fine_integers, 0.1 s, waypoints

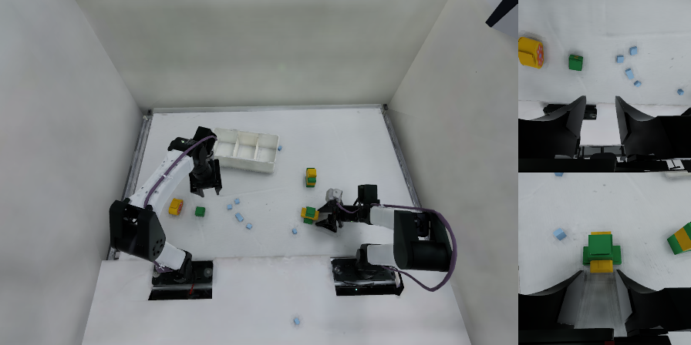R 189 -181 24, 24 88 -41, 96 -27 -3, 50. L 243 211 147, 16 -3 -99, 12 -99 4, 48. Camera -172 40 961, 51 0 -86, -2 -100 -1
18861,-18070,2393,-17611,-13035,-11047,5006,24297,21133,14734,30921,1840,2403,4753

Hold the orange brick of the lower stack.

19345,-18037,2092,-17674,-13341,-10986,5038,24059,15736,16388,30524,4780,1559,4818
